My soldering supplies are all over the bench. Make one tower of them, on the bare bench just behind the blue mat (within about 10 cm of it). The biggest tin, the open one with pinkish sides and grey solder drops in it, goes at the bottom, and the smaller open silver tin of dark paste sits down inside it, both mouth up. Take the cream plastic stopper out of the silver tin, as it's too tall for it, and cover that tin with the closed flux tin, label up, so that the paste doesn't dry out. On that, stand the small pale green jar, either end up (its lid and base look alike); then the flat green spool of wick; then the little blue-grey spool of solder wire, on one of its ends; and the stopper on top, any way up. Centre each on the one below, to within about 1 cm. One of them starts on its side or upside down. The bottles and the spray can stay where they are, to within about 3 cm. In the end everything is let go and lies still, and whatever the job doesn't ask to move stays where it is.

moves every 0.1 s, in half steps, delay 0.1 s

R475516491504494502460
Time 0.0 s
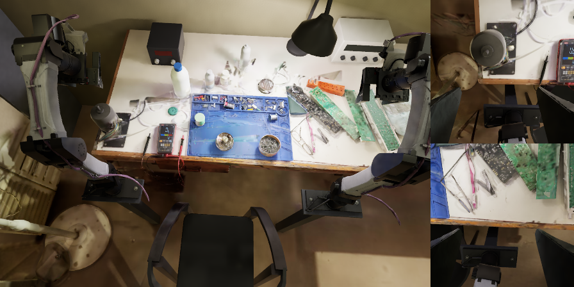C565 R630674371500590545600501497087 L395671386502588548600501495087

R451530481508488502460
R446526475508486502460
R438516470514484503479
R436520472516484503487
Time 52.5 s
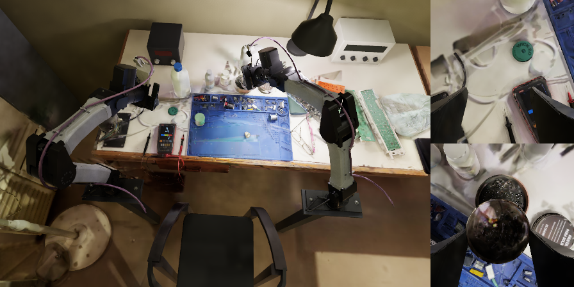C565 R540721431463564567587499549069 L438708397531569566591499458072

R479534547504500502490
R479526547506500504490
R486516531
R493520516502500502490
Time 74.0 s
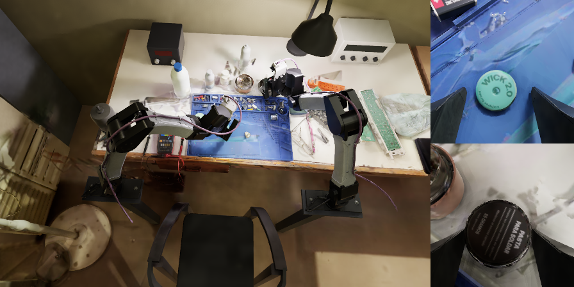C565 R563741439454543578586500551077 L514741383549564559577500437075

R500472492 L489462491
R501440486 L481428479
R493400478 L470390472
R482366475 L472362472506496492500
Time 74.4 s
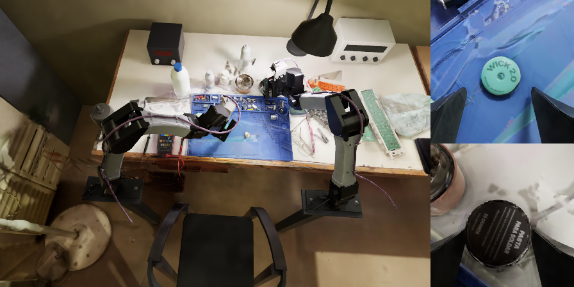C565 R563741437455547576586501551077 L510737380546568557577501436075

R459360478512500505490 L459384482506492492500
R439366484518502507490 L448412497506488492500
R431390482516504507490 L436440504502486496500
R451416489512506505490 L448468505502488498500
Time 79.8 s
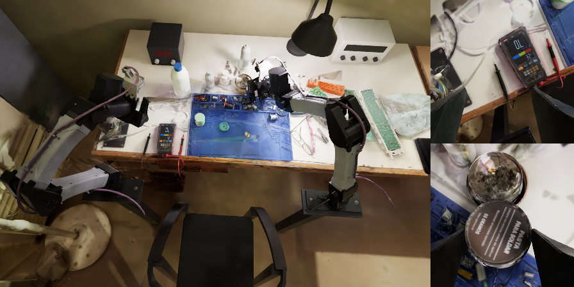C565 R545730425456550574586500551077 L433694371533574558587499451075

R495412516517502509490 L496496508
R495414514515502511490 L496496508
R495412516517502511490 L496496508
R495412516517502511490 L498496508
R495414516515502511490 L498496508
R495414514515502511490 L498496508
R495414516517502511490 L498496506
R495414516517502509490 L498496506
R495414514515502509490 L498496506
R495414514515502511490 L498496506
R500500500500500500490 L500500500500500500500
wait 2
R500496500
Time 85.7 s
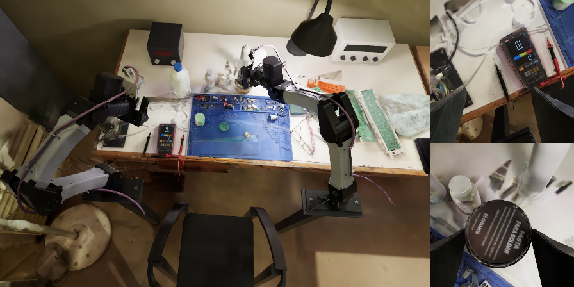C565 R536721438454538580587500550077 L433694371533574558587500451075

R491544513494500496490
R493548510494500496490
R493544510494500496490
R492544508494500496490
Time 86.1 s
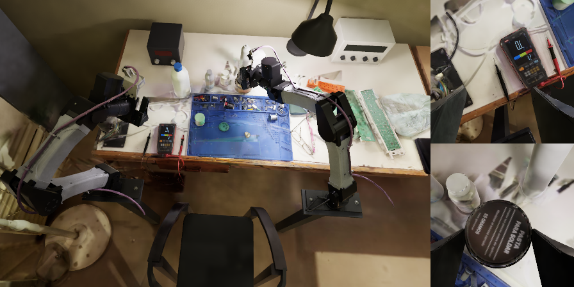C565 R536723439454540580587500550077 L433694371533574558587500451075

R492546508494500496490
R492544508494500496490
R495540510494500496490
R495536510
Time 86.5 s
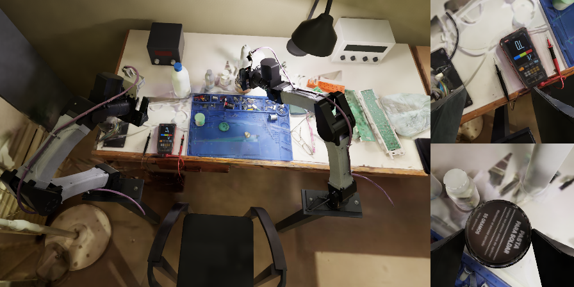C565 R536725439455541579587500550077 L433694371533574558587500451075

R495532510
R495532510
R495532510
R495532510
R496528506
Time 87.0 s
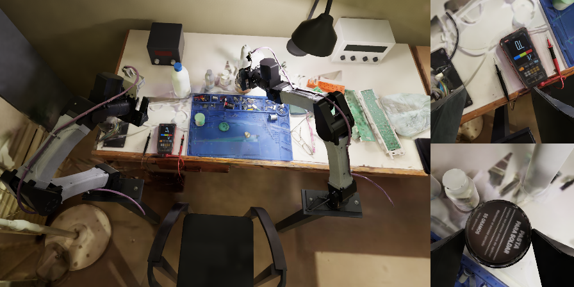C565 R535726439455541579587500550077 L433694371533574558587500451075

R498518502
R498508502
R500508500
R500508500
R500508500
R500508500
R500508500
R500508500
R500508500
R500508500
R500508500
R500508500
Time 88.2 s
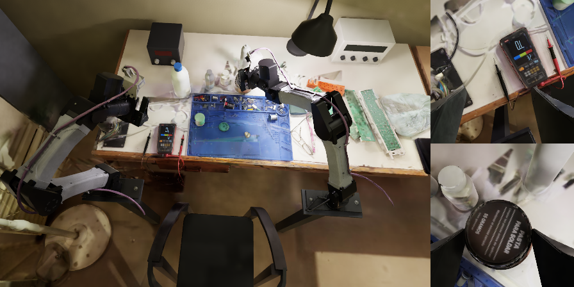C565 R535728440455542579587500550077 L433694371533574558587500451075

R500502498500500498514
R502498498500500498512
R502498498498500498509
R500496498
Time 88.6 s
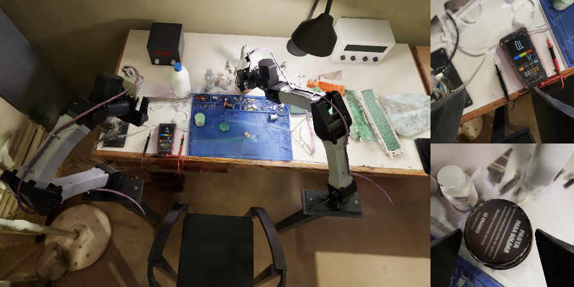C565 R535728440455543578587500550087 L433694371533574558587500451075

R500494500
R500492500
R500494500
R500494500
R500494500
R500494500
R500494500
R500494500
R500494500
R500494500
R500494500
R504458492
R509420483
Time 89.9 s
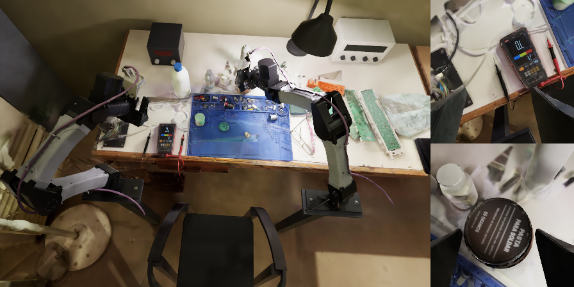C565 R535729440456545578587500550087 L433694371533574558587500451075

R500382464
R485336455510498507500
R482352467515498509483
R466400462510498507483
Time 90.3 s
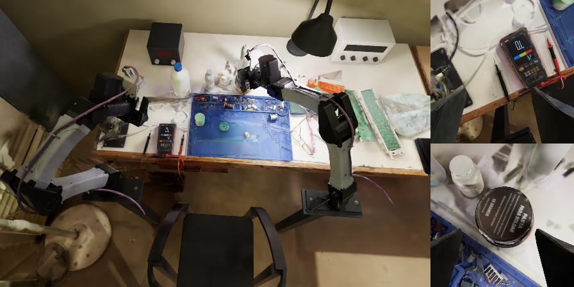C565 R535720433456549575586499551083 L433694371533574558587500451075

R459460454502498502489
R450494439494498498500
R461488452
R463488452498502500500
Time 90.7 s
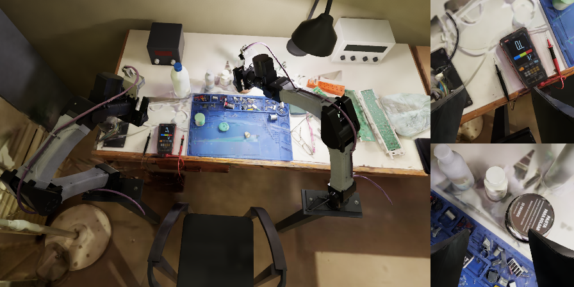C565 R527714426454549574584499554070 L433694371533574558587500451075

R465488452496504498500
R454490441496502498500
R461482456
R462478460500502502500
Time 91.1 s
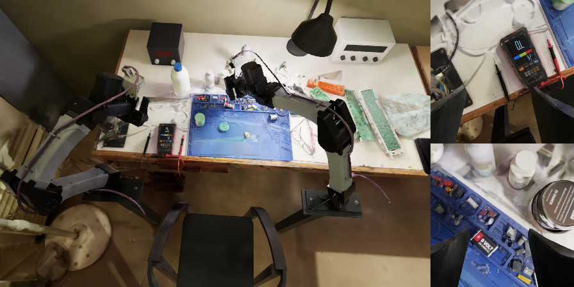C565 R519717417454554571583499555070 L433694371533574558587500451075

R463484458496504500500
R451486449496502500500
R458488460
R457500459496502500500
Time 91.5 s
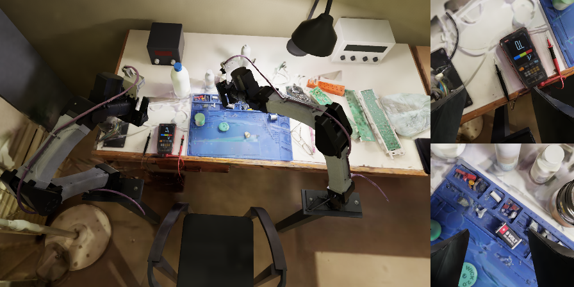C565 R511716408454556569582499557070 L433694371533574558587500451075

R459512456494504498500
R449518449492502496500
R459522458494502496500
R458524460494502496500
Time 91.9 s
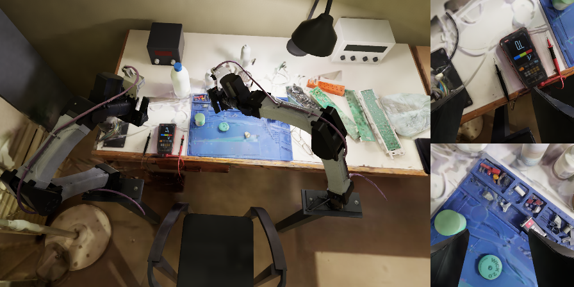C565 R503716400453559566581499558070 L433694371533574558587500451075

R460524462494504496500
R453522459494504496500
R458520460494502498500
R466526474
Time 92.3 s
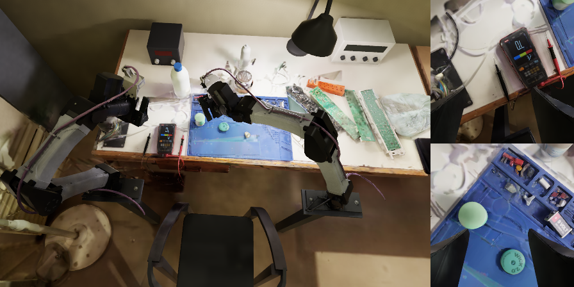C565 R495718392454562564581499559070 L433694371533574558587500451075

R477532489496504500500
R484536497496504498500
R488534499
R488528497
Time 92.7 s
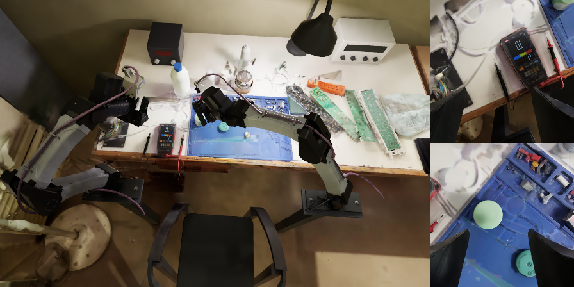C565 R491722389454563562581500559070 L433694371533574558587500451075

R488524495
R488522495
R490522497498502498500
R488522497
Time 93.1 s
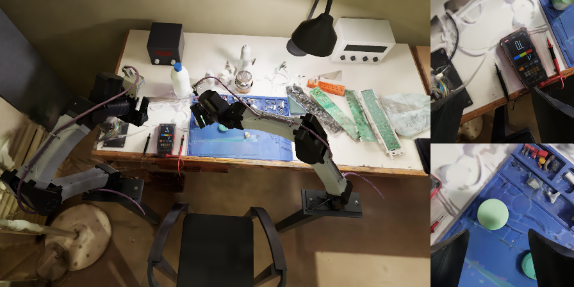C565 R489725388454564562581500559070 L433694371533574558587500451075

R492518498
R498516500
R500514500
R500512502
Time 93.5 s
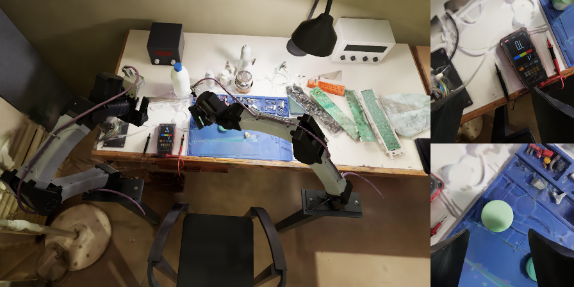C565 R487726388454564562581501559070 L433694371533574558587500451075

R500512502
R502512502
R502514500
R502514500
R502514500
R502514500
R502514500
R502514500
R502510500
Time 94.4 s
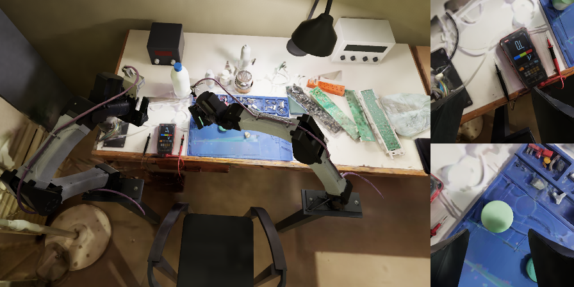C565 R487726388455564562581500559070 L433694371533574558587500451075

R502506500
hold
hold
R492520504
R487534509
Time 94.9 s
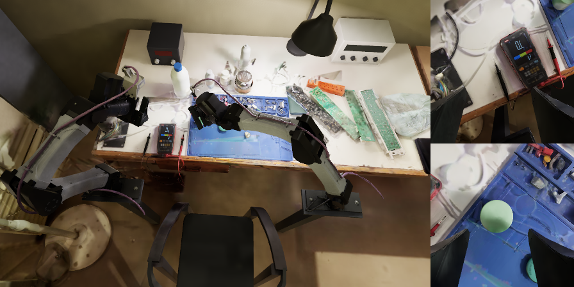C565 R487727388455565562581500558070 L433694371533574558587500451075

R483544511
R487528509
R489514511
R489502515
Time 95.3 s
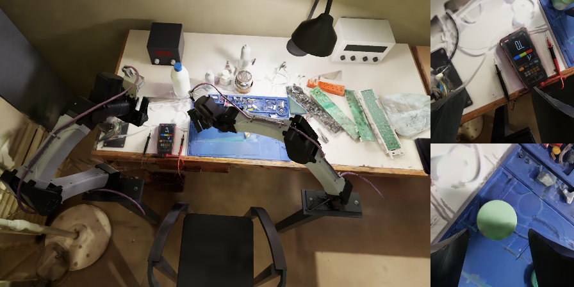C565 R486735388457567561581499558070 L433694371533574558587500451075

R489502517502500506500
R493508516
R495512516
R497512518
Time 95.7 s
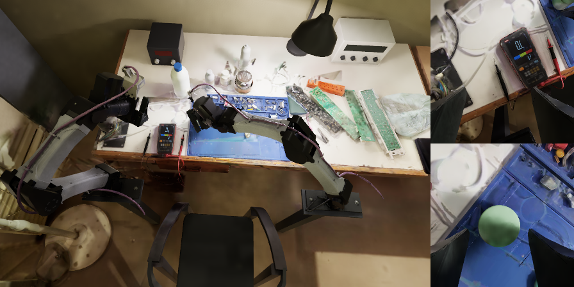C565 R485737389456566561581499558070 L433694371533574558587500451075

R497510520502502504500
R497504518
R499500514
R501496514
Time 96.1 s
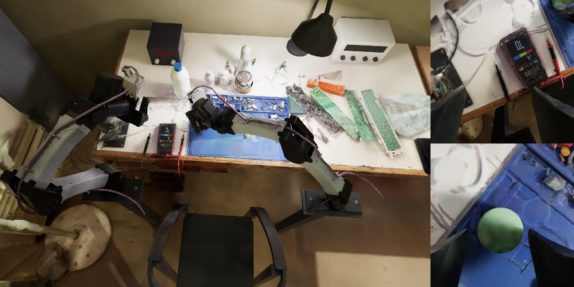C565 R484739390456566561581499558070 L433694371533574558587500451075

R501492516
R501492514
R501492514
R501492514
R501492516
R501492516
R503494514
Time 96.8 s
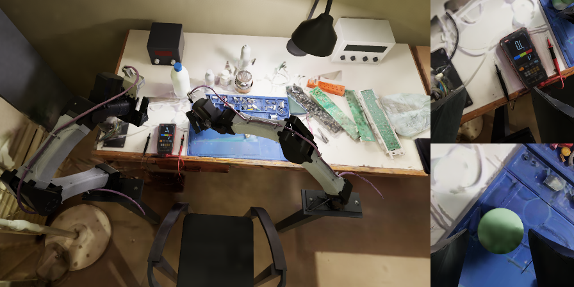C565 R484739390456566561581500558070 L433694371533574558587500451075

R503494514
R503496514
R503496514
R503496514
R503496514
R503496514500502502464
R503496510500500500464
R503496510500500500480
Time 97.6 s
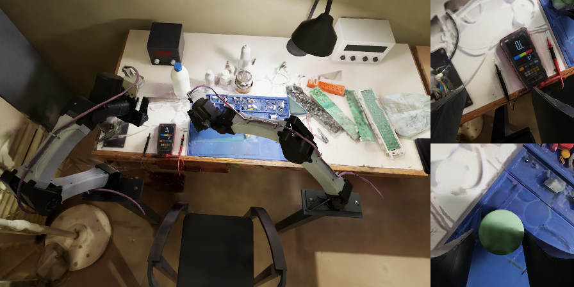C565 R484739390456565562581500558049 L433694371533574558587500451075

R502498508500500500491
R504498508500500500491
R504498508500500500491
R510460499
R516424493
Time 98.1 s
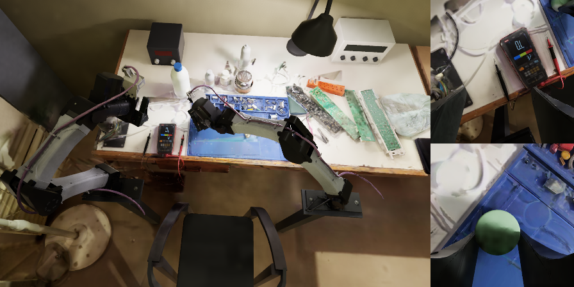C565 R484739390456565562581500558043 L433694371533574558587500451075

R530382496
R540342502504502506490
R523344511509502513490
R534352530511506519490
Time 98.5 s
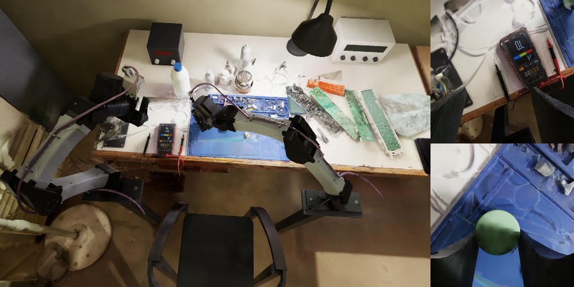C565 R489733388461571559581496558043 L433694371533574558587500451075

R554384539509508515490
R579412543504510508490
R566440530502506504490
R566452526502504504490
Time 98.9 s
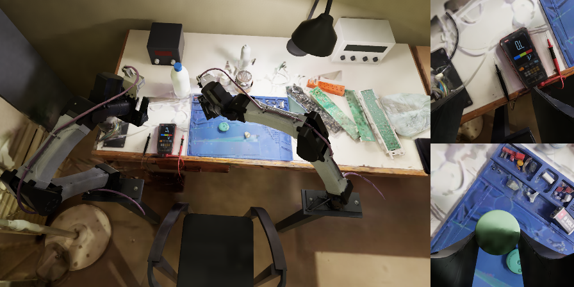C565 R496720394461566564585499553043 L433694371533574558587500451075

R570458526502504504490
R578454529502504504490
R564448526504504506490
R566446528504504506490
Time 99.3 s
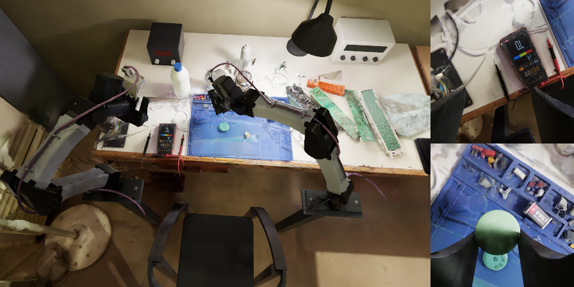C565 R506720400465567565587498548043 L433694371533574558587500451075

R568448528504502506490
R576452529504502504490
R562454524504502506490
R564452524504502506490
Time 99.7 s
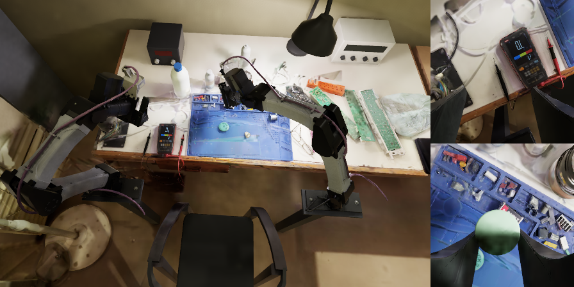C565 R516718406468567567590498544043 L433694371533574558587500451075

R568454524504502506490
R578454527502504504490
R563454522504502504490
R562456526504502504490
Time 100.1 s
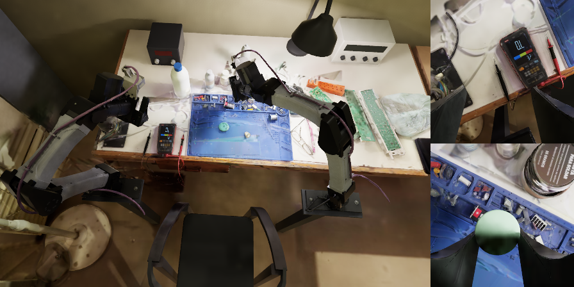C565 R527716412472567569592499539043 L433694371533574558587500451075

R562460524504502504490
R564462526502502504490
R562460524
R542460526504498504490
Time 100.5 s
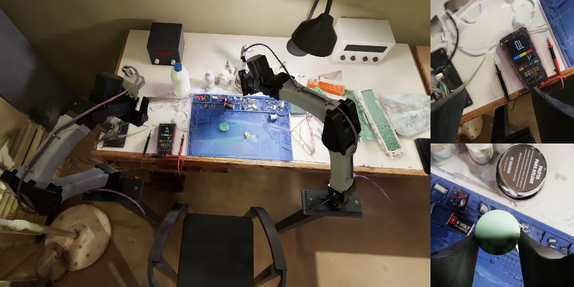C565 R536715418475567570594499534043 L433694371533574558587500451075

R521462523504496504490
R507462522504496504490
R501466524504496504490
R503482522
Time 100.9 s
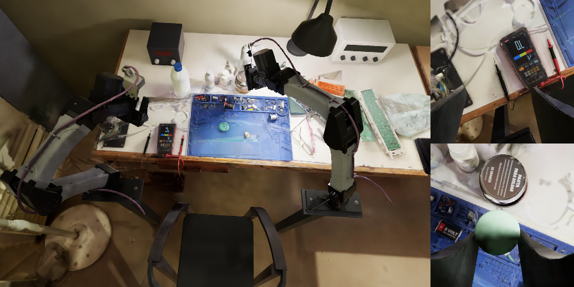C565 R540712423476565572594499533043 L433694371533574558587500451075

R505500520
R507504518
R505498518
R505492518
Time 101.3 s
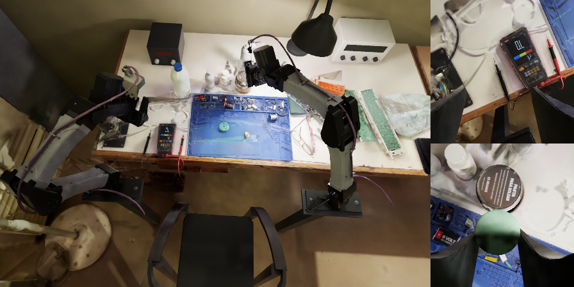C565 R540712426476566572595499532043 L433694371533574558587500451075

R503490514
R502492508
R502492502
R504494500
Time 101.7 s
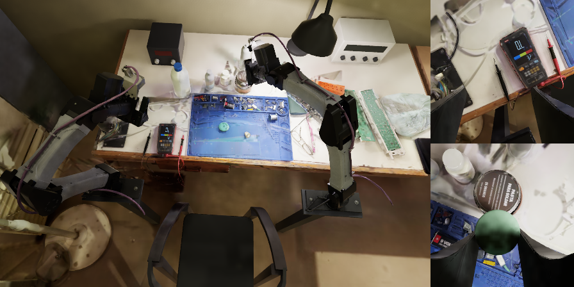C565 R540712428476565572595499532043 L433694371533574558587500451075

R504492502
R504492502
R504492502
R504492502
R504492502
R502492502
R500492500
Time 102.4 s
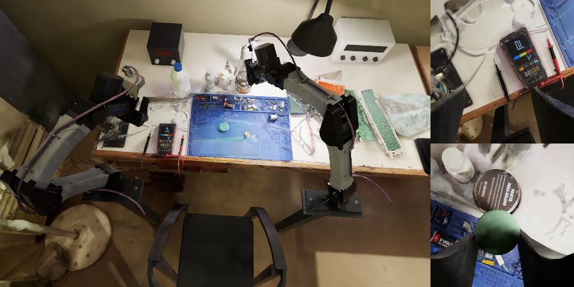C565 R541712428475566571594499533043 L433694371533574558587500451075

R498494498
R498494498
R500494498
R500494498
R500494498
R500494500
R500494498
R500494498
R500494500
R500494498
R493502514502502502490
R486510531
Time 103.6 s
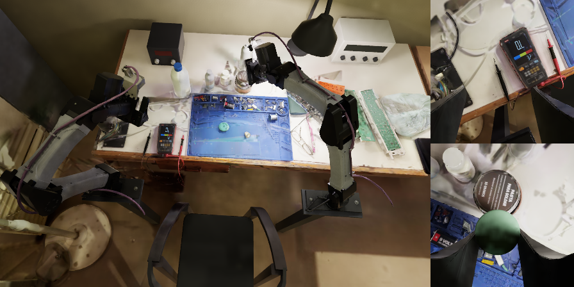C565 R540712428475566571594499534043 L433694371533574558587500451075

R481518543504502502490
R481528543
R490522529
R490514527502500502490
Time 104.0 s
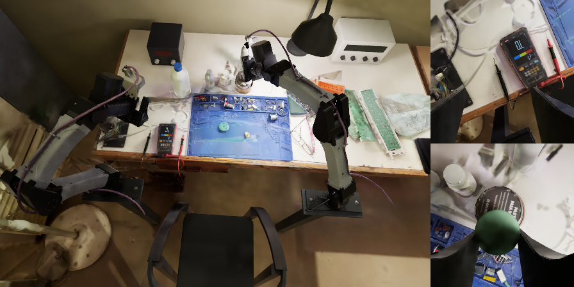C565 R537715435474564572594500534043 L433694371533574558587500451075

R490508527
R488508529
R493510518
R496518506
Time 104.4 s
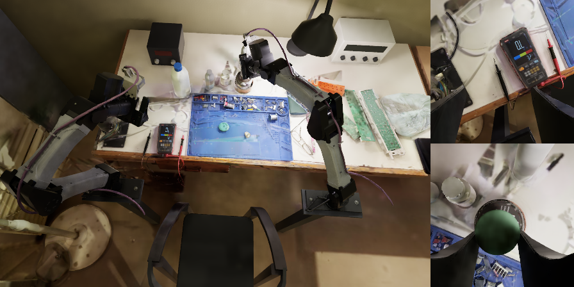C565 R535716439474563573594500533043 L433694371533574558587500451075

R500518502
R500520500498500498490
R500526500
R500532500494500496490
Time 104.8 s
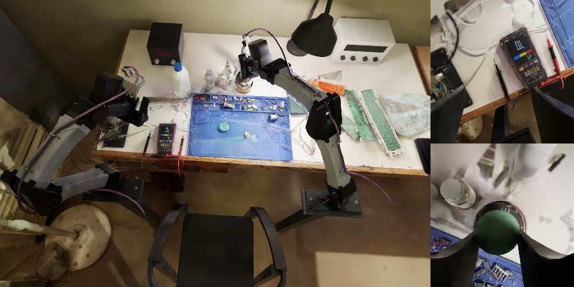C565 R535717440474563573594500533043 L433694371533574558587500451075

R500534500494500496490
R500526500
R500512500
R502510498
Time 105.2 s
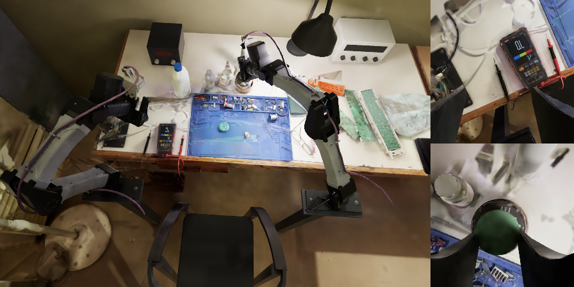C565 R535720440475565572594499533043 L433694371533574558587500451075

R500510498
R502510498
R502510498
R502510498
R500510498
R502510498
R502510498
R502510498
R502510498
R502510498
R502510498
R502504498498500500531
R502496498498500500531
R502496498498500500521
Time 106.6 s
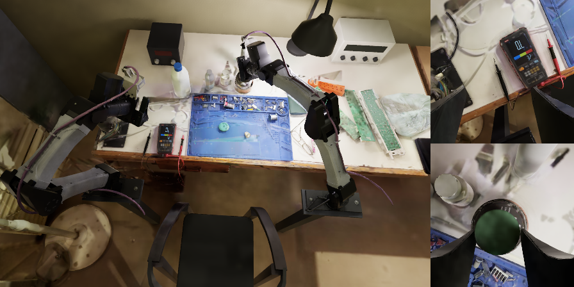C565 R535720440475565572594500533062 L433694371533574558587500451075

R500496498
R498492500
R498492500
R498492502
